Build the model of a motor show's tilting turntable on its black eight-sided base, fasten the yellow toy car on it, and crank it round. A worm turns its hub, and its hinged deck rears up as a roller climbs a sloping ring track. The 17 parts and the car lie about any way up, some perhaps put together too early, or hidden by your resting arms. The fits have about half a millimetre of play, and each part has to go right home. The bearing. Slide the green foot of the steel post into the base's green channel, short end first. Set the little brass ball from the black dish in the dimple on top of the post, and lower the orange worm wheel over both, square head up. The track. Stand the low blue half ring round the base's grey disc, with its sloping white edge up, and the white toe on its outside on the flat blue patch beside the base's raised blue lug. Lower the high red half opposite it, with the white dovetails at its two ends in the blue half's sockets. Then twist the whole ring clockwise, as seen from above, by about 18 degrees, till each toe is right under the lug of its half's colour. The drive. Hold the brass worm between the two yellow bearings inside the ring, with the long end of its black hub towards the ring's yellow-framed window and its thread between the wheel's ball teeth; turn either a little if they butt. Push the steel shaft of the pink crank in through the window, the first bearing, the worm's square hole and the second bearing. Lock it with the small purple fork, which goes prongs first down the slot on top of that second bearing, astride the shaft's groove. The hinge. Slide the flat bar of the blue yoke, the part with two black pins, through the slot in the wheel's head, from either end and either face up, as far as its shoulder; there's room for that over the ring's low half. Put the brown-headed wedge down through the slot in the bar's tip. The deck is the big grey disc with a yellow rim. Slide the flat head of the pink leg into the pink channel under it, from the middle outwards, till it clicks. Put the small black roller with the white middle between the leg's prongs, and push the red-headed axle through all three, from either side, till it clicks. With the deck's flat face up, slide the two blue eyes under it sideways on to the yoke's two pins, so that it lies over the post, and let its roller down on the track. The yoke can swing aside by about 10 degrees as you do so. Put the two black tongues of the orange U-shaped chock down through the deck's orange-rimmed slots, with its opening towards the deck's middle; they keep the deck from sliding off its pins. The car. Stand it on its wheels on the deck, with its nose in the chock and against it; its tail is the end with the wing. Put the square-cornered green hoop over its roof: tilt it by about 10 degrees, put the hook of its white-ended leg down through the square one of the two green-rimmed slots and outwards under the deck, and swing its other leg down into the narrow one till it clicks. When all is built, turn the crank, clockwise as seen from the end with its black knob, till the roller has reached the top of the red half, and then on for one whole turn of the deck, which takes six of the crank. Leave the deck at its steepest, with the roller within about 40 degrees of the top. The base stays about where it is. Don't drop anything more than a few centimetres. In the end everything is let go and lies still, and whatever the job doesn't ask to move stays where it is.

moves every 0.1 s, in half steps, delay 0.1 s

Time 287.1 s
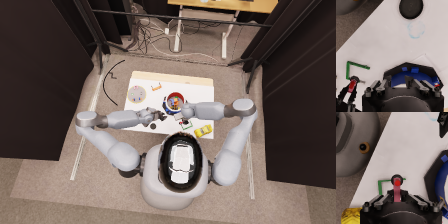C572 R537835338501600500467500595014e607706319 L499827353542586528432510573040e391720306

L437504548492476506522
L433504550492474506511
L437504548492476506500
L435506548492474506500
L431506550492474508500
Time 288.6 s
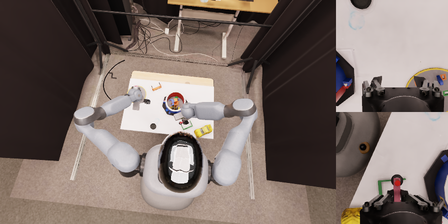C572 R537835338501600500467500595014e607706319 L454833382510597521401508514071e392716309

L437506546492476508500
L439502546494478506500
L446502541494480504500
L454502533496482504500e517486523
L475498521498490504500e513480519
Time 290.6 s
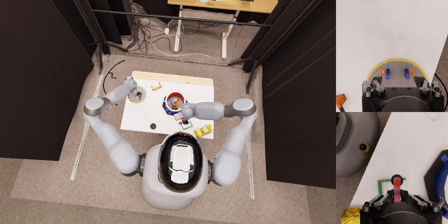C572 R537835338501600500467500595014e607706319 L435840395498599512401500487071e403713321

L498498504
L498498504
L498498504
L498498504
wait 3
L500514502
L500526502
L498534498
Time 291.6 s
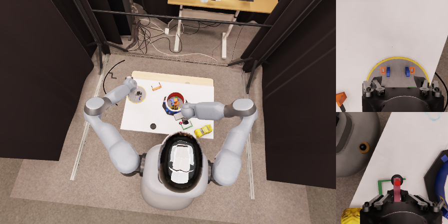C572 R537835338501600500467500595014e607706319 L435841397499599513401500487071e404714321

L494530496
L496522500
L496518498e513496511
L498516498e513494511
L494510500
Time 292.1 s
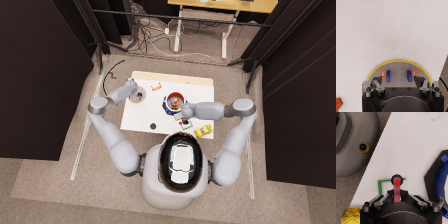C572 R537835338501600500467500595014e607706319 L435847397498599512401500487071e407716323

L498508504
L498512500
L498514498
L496510496
L498506496e504492506
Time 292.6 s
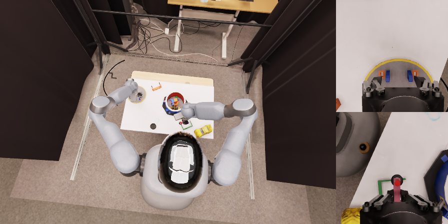C572 R537835338501600500467500595014e607706319 L435849398498599512401500487071e408716324

L500504496500498498472e504492506
L498500500500500500472
L498498500500500500479
L498500500500500500488
L498500500500500500488
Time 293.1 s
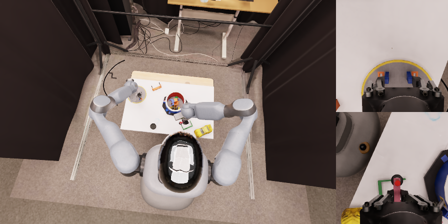C572 R537835338501600500467500595014e607705319 L435849397499599512401500487056e409715325

L498500500500500500488
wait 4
L500484500
L500466500
L504452502502504500490
Re487478511 L510448499502508500490
Re483472513 L522462493506522502490
R502496504 L528474492508534502490
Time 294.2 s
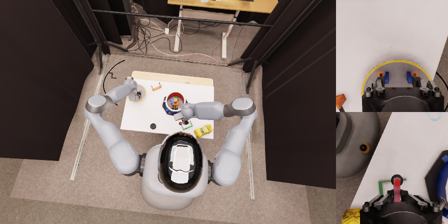C572 R537835338500600500468501595014e605704320 L435841397498599514400500492056e405710323

L535484482508538502490e490468497
L533482486508538502490e492464498
Re481474511 L531480486508538502490
Re477468515 L529480486508536504490
R500498504 L531480484510536503490
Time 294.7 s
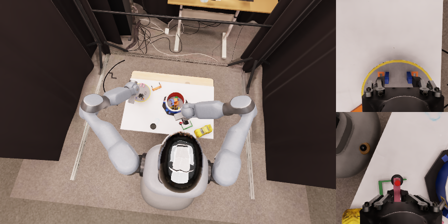C572 R537835338500600500468501595014e603700322 L442836395502598522403496525056e402703322

L535480486510538501490
L533482486508538502490e498468500
Re481474511 L531482486508538502490e500466502
Re475470513 L533478488508538502490
R504498506 L535480486508538502490
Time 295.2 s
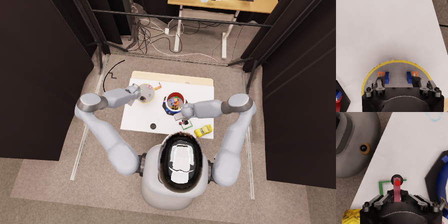C572 R536835338500600499468501595014e600696323 L449831392508596528417490556056e401697321

L529480488510536503490
L529482486510536501490
R488486505507506514490e518478491 L531480486508538502490
R479474509514510529490e549474475 L529480486508536502490
R480466507516510533490 L531478488510536501490
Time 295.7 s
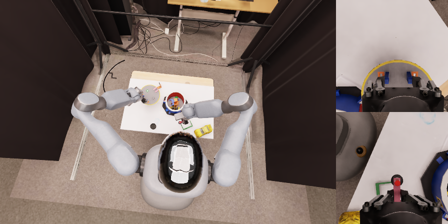C572 R535833340493600504470494595014e601693323 L457827390516593532441483579056e400692320

R478466499514512533490 L531480486510538501490
R472464500516512533490 L529482486508538504490
R470466500516510535490 L529482488508536504490
R470466498514510535490 L533480488510536501490
R474466502514512535490e553518451 L533480486510538501490
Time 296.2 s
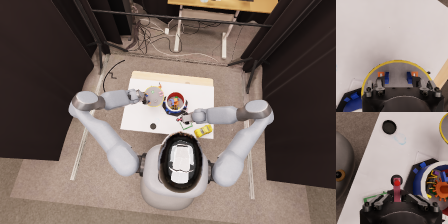C572 R529824342465591521485473595014e619694311 L464822387524591534471474592056e400687320

R472466502514512535490 L533480486508538504490
R476470499514510533490 L533480488508538504490
R476470499514510533490 L533478490510538501490
R474468502516512533490 L529482486508536502490
R474466504516512533490e531546454 L531482486508536502490
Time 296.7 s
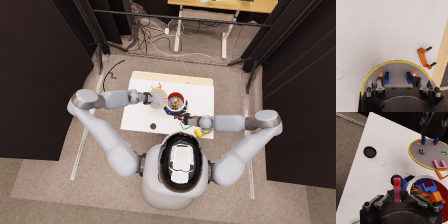C572 R523815345443573538506457590014e630700300 L472817384533589531504465594056e402682321

R474466502514512535490e526550456 L533480488510538503490
R476468505514512535490 L531480488510538503490
R478470505514512533490 L533480488508538502490e508486504
R478470507516512533490 L529480488508538502490e510484505
R478470505516512533490 L529480490510536503490
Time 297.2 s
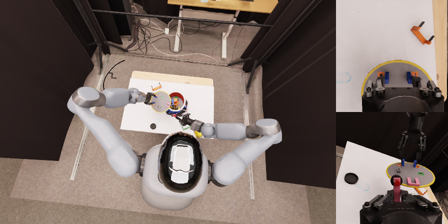C572 R516805347429545554530450581014e634711292 L479813380541588526536459584056e405677322

R478472505514512533490 L530478492510536503490
R476472505514512533490e489564483 L533478488508538502490
R473474512514510531490e481570489 L520488493506522502490e537468516
R469476516514510531490 L506496502e537468516
R458490534509506520490
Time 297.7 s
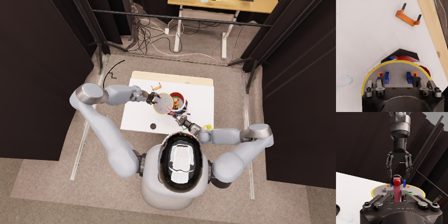C572 R510796349426514565552452570014e631724290 L485809378545587521557454568056e410672325

R454508539502502506490
R470504534 L504496500e525482509
R475506525 L504496500e531478512
R477508525e484518507
R473504524e484520505
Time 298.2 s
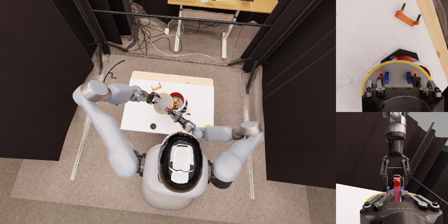C572 R501797357426509567556453568014e624731295 L485809379545587521557454568056e416668327

R481506519
R487504513 Le527486508
R491506511 Le531482510
R493508510
R493506510
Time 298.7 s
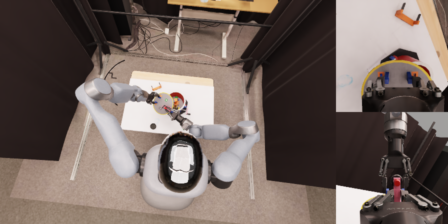C572 R497797361426509567556453568014e621734296 L485809378545587521557454568056e420665328

R492506508
R492506508 Le520490507
R492506508 Le525488509
R494506506
R496504502
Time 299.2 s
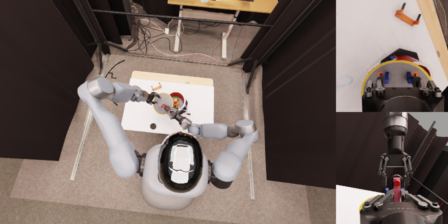C572 R496799363426509567556453568014e619735298 L485809378545587521557454568056e422664329

hold
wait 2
R502504500
R504508500
R506510502
R504510500
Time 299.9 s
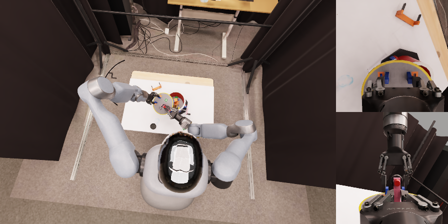C572 R496800364426509567557453568014e618736298 L485809378545587521557454568056e423664329

R504512500
R502510498500500498490
R504510498
R506508498
R504506498
